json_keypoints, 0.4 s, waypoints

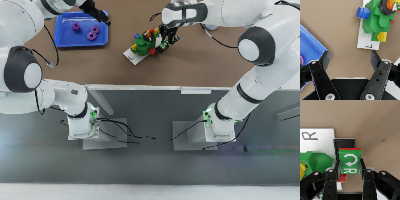R 381 -82 62, -18 19 -97, -73 -68 0, 39. L 411 251 194, 1 -44 -90, -60 -73 34, 74. Camera -281 14 1001, 31 -1 -95, 1 -100 1
{"right": {"points": [402.3, -103.8, 178.4, 403.0, -61.3, 62.4, 359.5, -101.7, 62.5]}, "left": {"points": [409.4, 302.9, 302.0, 382.7, 216.3, 210.2, 439.1, 284.8, 177.8]}}

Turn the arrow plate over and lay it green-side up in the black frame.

{"right": {"points": [408.3, -91.3, 169.4, 395.1, -61.2, 53.5, 380.1, -74.8, 53.5]}, "left": {"points": [410.0, 303.5, 300.0, 381.9, 218.5, 207.4, 438.2, 286.7, 175.4]}}
